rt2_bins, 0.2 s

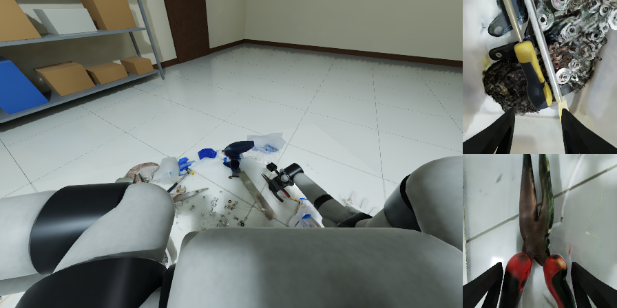R 513 -180 43, 27 15 -95, 52 -86 1, 61. L 106 458 75, -2 -10 -100, -68 -73 9, 41. Base. Camera 64 60 759, 70 0 -71, 1 -100 0

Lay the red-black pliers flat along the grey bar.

0 121 145 133 127 129 126 198 129 129 143 128 128 128 136 128 128 128
